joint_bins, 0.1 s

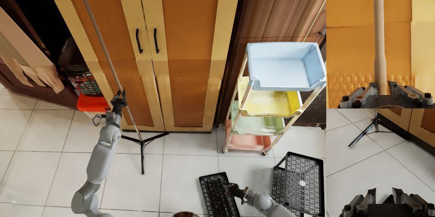R joints 11 3 -79 113 57 -2 -18, 400 -210 337, 45 65 -62, 82 -57 0, 28. L joints -12 -35 16 -81 -73 26 -15, 795 374 825, 100 -5 0, -5 -100 0, 18. Camera -6 -2 1839, 55 11 -83, 7 -99 -9

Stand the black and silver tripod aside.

128 128 128 128 128 128 128 76 128 132 126 124 125 131 128 0
